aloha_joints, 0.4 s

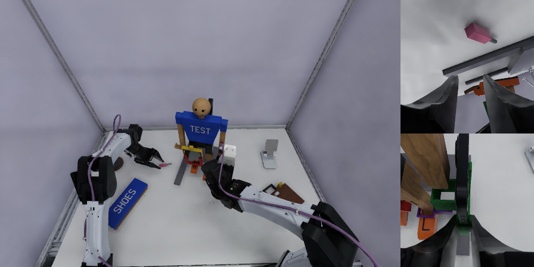R joints 45 88 56 -3 54 29, 363 -125 174, 91 -24 -33, -25 -97 0, 16. L joints -3 136 114 -63 25 -65, 463 182 59, 7 -43 -90, 87 -42 27, 30. Camera -79 -18 836, 69 -1 -72, -2 -100 0
[-0.054, 2.371, 1.988, -1.092, 0.437, -1.141, 0.33, 0.782, 1.539, 0.975, -0.057, 0.943, 0.514, 0.18]

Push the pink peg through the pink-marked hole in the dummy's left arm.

[-0.032, 2.325, 1.966, -1.116, 0.368, -1.544, 0.33, 0.782, 1.539, 0.975, -0.057, 0.943, 0.514, 0.00]
